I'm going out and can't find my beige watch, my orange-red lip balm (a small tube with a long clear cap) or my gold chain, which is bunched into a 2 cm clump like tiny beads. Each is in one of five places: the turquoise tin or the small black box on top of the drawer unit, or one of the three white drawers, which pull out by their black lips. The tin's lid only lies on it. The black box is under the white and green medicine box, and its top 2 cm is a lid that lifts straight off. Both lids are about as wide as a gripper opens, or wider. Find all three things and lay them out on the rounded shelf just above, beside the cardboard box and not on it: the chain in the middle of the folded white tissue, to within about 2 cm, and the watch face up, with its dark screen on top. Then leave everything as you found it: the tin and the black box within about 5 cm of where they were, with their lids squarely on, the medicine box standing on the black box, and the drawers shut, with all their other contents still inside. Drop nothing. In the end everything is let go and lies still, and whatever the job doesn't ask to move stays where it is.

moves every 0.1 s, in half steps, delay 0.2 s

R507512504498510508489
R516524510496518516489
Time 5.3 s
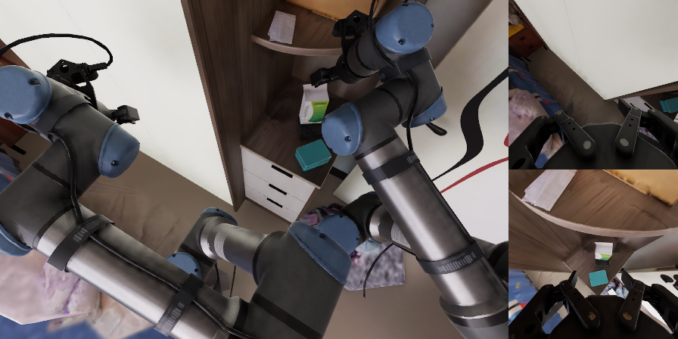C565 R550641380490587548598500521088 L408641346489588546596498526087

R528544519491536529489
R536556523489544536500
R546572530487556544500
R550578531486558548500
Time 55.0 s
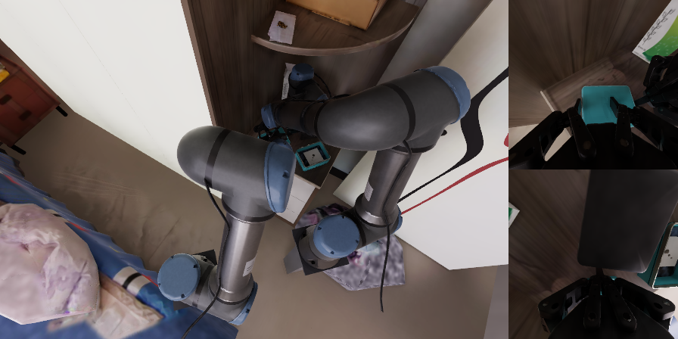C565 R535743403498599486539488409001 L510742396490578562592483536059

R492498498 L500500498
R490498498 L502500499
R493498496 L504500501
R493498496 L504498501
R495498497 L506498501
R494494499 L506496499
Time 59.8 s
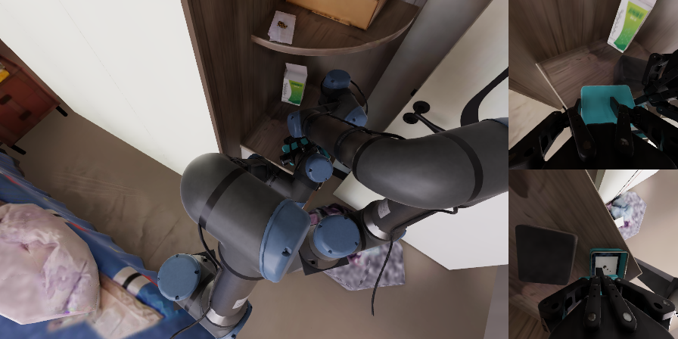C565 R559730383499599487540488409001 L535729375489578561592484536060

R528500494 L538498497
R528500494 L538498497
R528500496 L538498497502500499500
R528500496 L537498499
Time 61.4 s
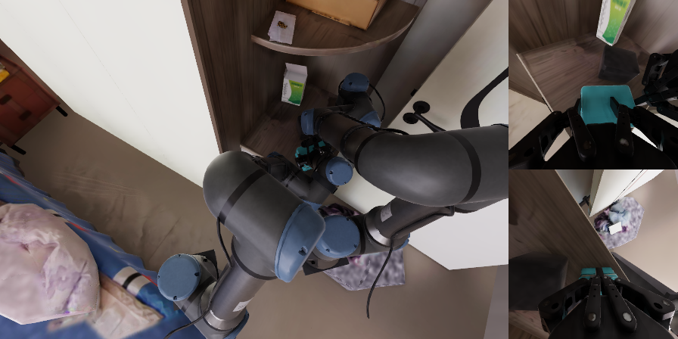C565 R573733382499599487540489409001 L549732375489578562592484537060

R504500501 L495500495
R505500503 L493498496
R505500503 L495498497
hold
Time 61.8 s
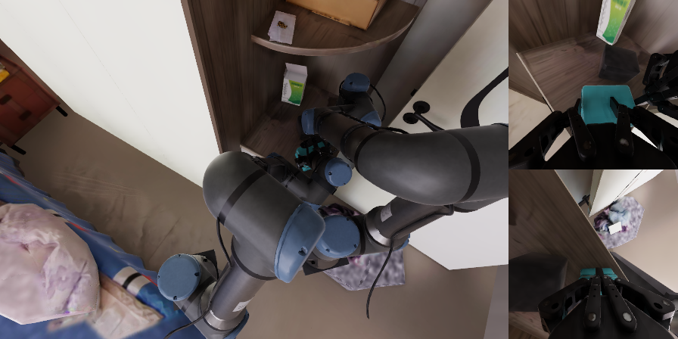C565 R574733382498599487540488409001 L549732374490578562592483536059

hold
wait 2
R502476500 L489486487
R503454503501500502500 L479472474
R500432516512510511540 L465466483503498497500
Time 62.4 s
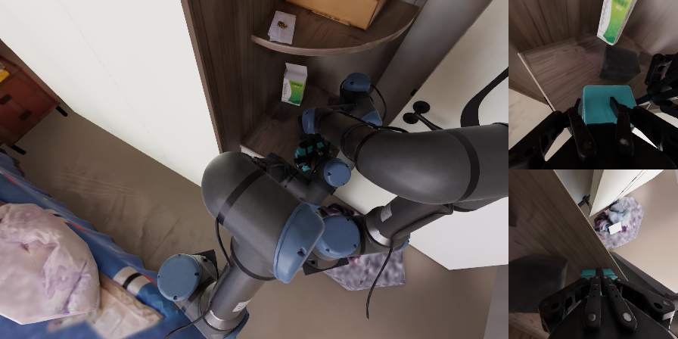C565 R574733382498599486540488409001 L548732374490578562592483536059

R493430531520520521540 L457470498505498495500
R485440554522532530540 L435480532507502498500
R481452571519538533540 L418484548507506504500
R476474601511546540540 L404488567502512517500
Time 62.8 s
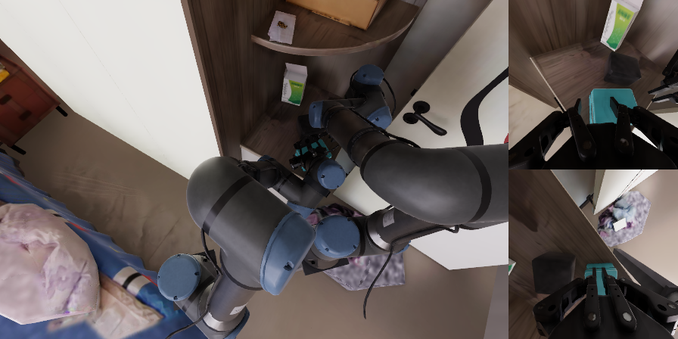C565 R574722386489599494534498406019 L542727372491576564591480536059

R469484622506552543539 L404486567495518528500
R464500641499552547526 L422486557489518530500
R463508643495550548514 L442488546488516526500
R461520645493542548500 L472492524493508513500
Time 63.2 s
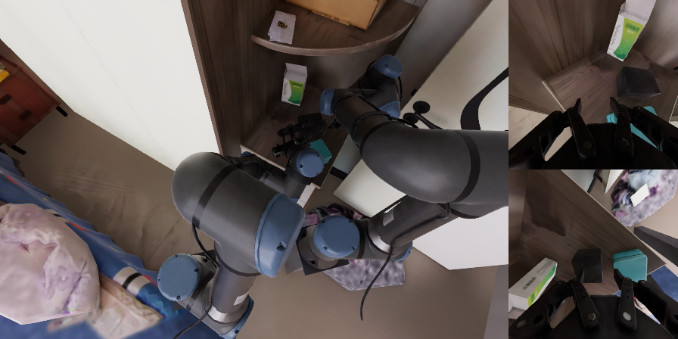C565 R569717405466594508504510401069 L526724383488575565595491529059

R460524642493538546500 L487496511497504505500
R454530631496526540500
R455532619499518537500
R460528589502506525500
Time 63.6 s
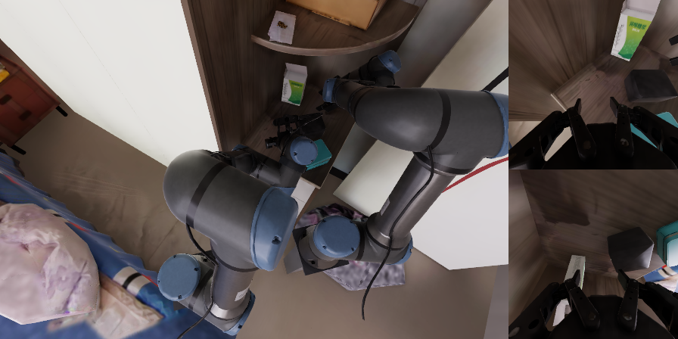C565 R562720431443580517476503403077 L520723387485577562597500524059

R467524568504502519500
R482512533504500509500
R490506514
hold
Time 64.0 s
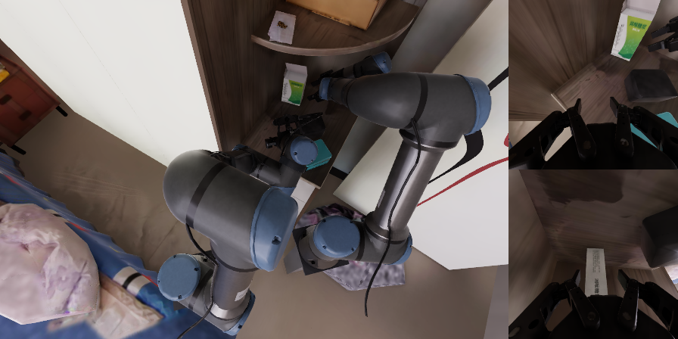C565 R556725446432570521471500404077 L520723387485577562597500524059

hold
hold
R480500506
R463500510
R456500512
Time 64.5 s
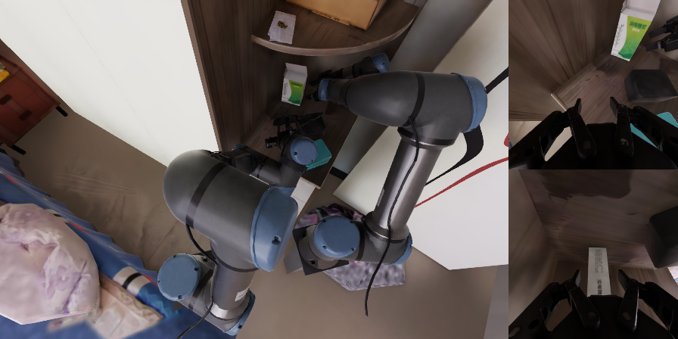C565 R555725447431569521470500404077 L520723387485577562597500524059

R463504510
R480504506498500500460
R491502504498500500460
R500502500498500500460
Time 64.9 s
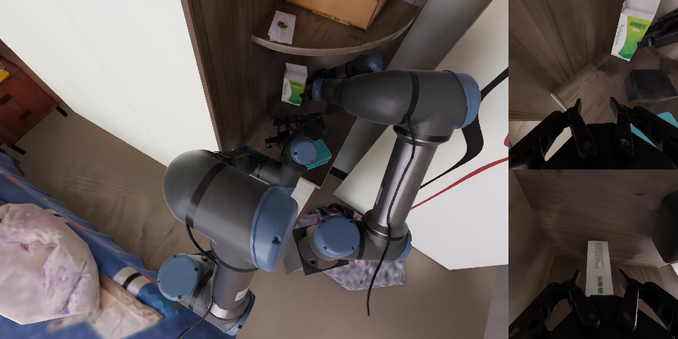C565 R548725449431569521471500404076 L520723387485577562597500524059

R500500502500500500460
R500502500500500500460
R500500500500500500460
R500502500500500500460
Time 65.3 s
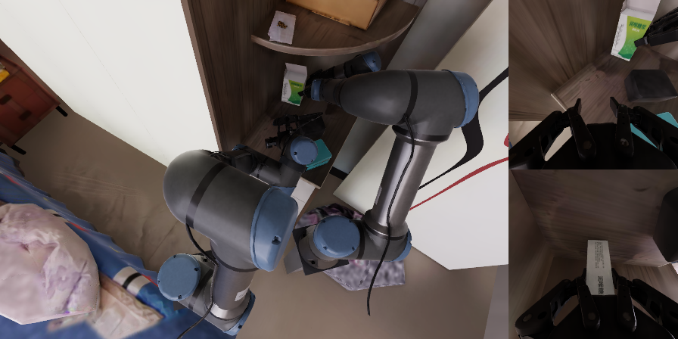C565 R547725450431570521470500404049 L520723387485577562597500524059

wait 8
R500480500
R500460500
R500434500
R501422502
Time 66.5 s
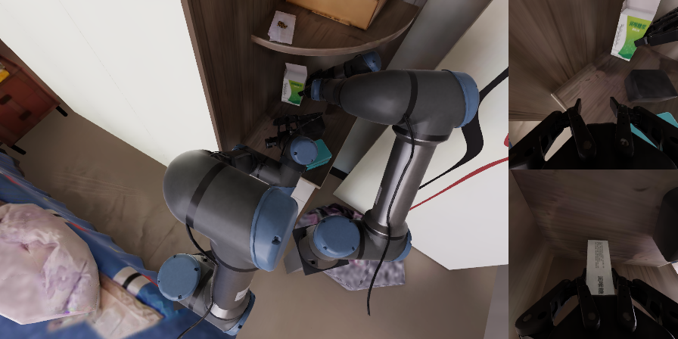C565 R547724449431570521470499404049 L520723387485577562597500524059

R504420493502496500490
R508424483502492500490
R522442452502484500490
R532456427502476500490
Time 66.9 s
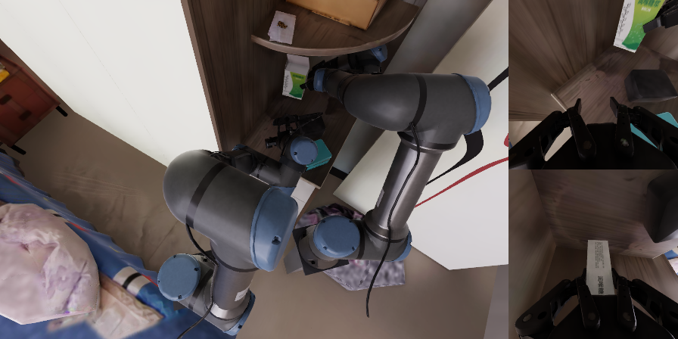C565 R548712448431570520472499404049 L520723387485577562597500524059

R546476394502466500490
R550486378500462500490
R553494375500462500490
R548496384502464500490
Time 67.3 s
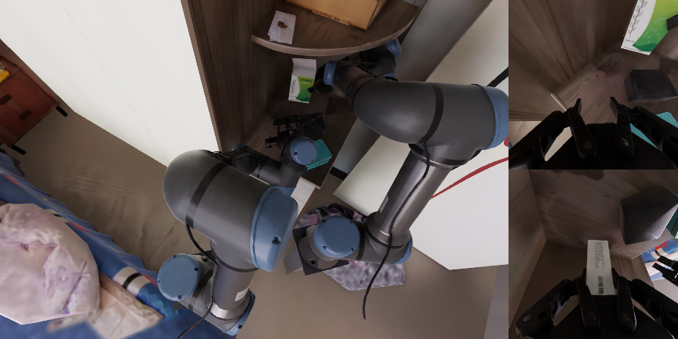C565 R554706434428569508488499401049 L520723387485577562597500524059

R540496409502472500490
R531496429502478499490
R518504461500488498490
R509512480500492500490
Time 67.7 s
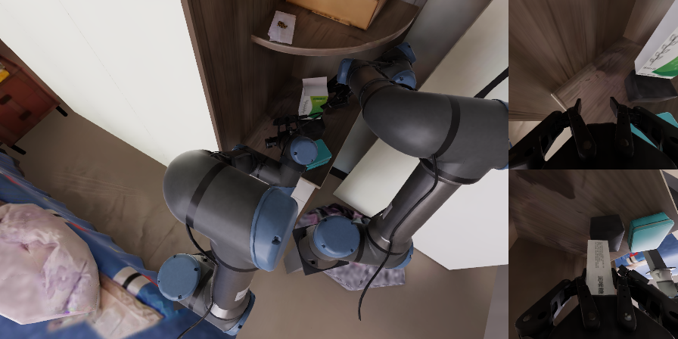C565 R561705416428569494507500400049 L520723387485577562597500524059

R503518495
R502518499
R500510500502500500519
R500502500502500500519
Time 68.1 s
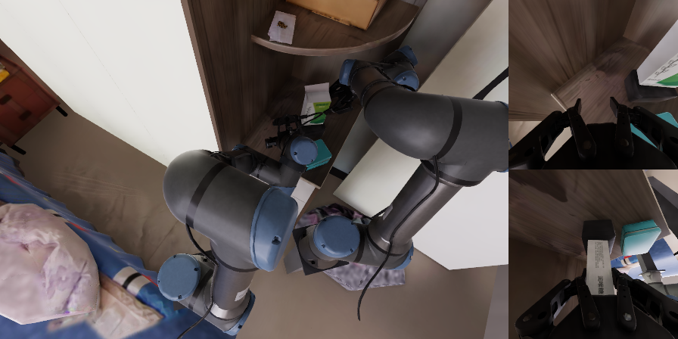C565 R563708410429569490513499401049 L520723387485577562597500524059

R500498500502500500519
R502496500500500500514
hold
hold
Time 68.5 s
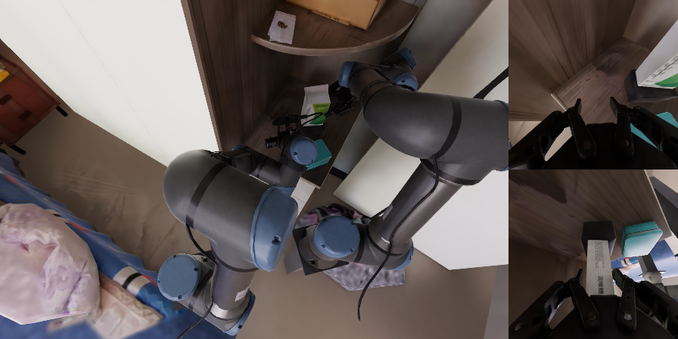C565 R563709410429569490514500401068 L520723387485577562597500524059

hold
hold
hold
hold
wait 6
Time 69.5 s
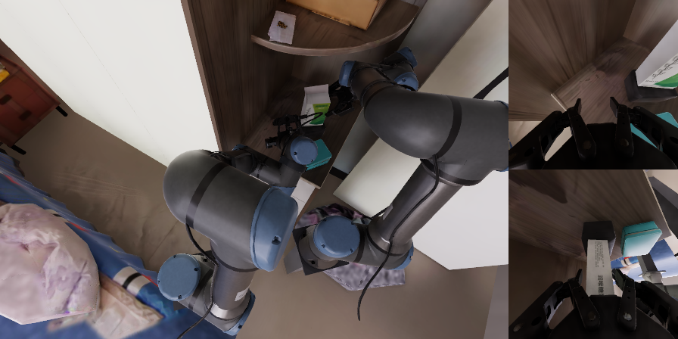C565 R563708410429569490513500401068 L520723387485577562597500524059

R522500503 L496504491504510507470
R544500506 L494508482509520513470
R559504512512502486500 L490518465517536525471
R554508513524502471500 L488524456519546533486
R539506509529500466500 L483530442524556545500
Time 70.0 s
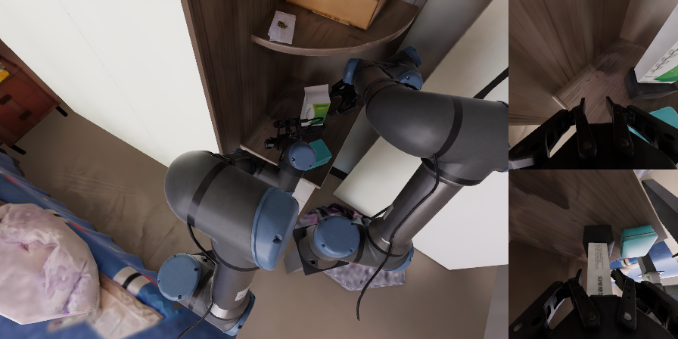C565 R568708411429570491513500401068 L519723385486574566599504516037

R526500504526500469500 L482530440525560549500
R517486496527498474500 L482534436526558554500
R519472490532498471500 L484534439526556556500
R519438472540492472500 L485534441525552558500
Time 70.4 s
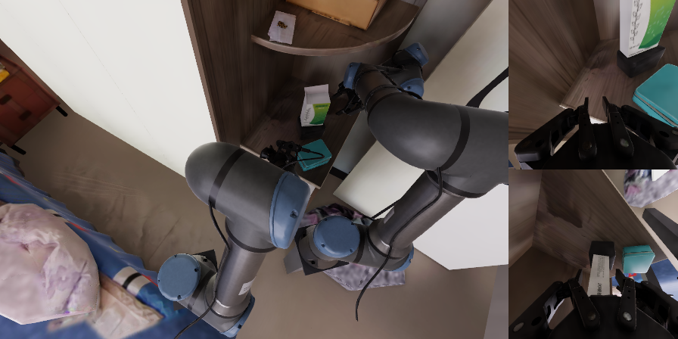C565 R576708413444583504514514402068 L516728376493559580594530485029

R517412455543488473500 L486534447526548556500
R503386437547476476500 L492536457525542551500
R490380432547468476500 L494538464523536549500
R468378428546454472500 L496538472524532547500
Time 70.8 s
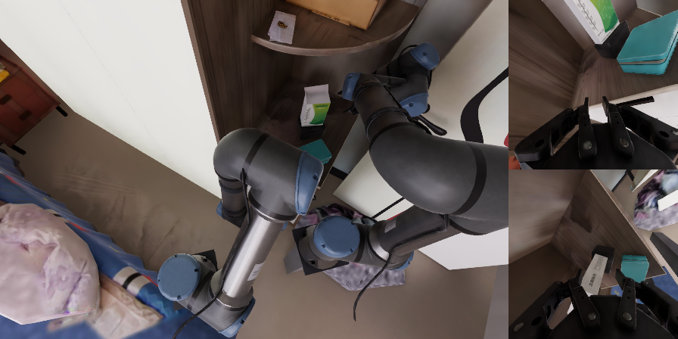C565 R579696407458588523524535409068 L514733366503544590569564467029

R455382430543448465500 L497538477526528545500
R441394436539440458500 L502544482532526547500
R440402442535438455500 L504548484536526548500
R439412454528436451500 L507552487542522549500
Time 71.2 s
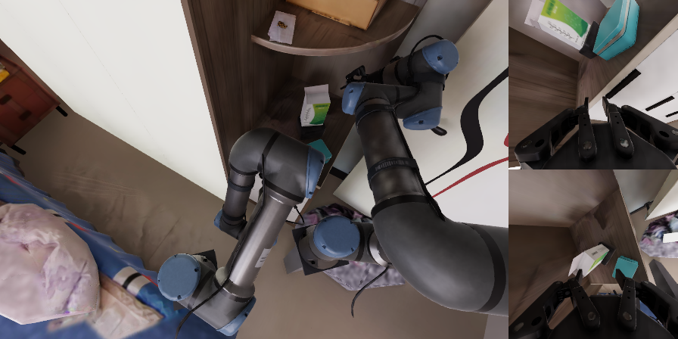C565 R573674395466586537555550433068 L513739361510530595540586468029

R440416459524436450500 L507552487546518548500
R438418467523436448500 L507542489540510538500
R440422469523436448500 L504534491532508528500
R443428474520440451500 L503518497515504514500
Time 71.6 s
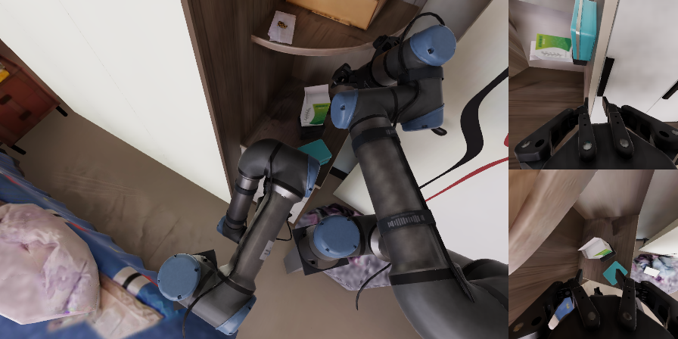C565 R563658387477588542588537471068 L515748359517509598510599490029

R446434477517444455500 L500510498507502506500
R457450481513456464500
R468462486511466472500
R485482492505484487500
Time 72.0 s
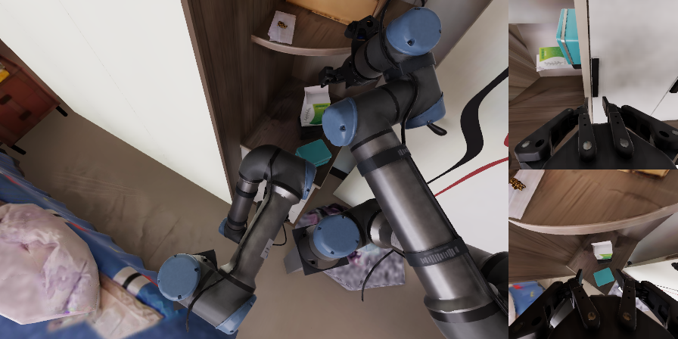C565 R553645382487588546599509510068 L515751358519500598500600500029

R493492496501492494500
hold
hold
hold
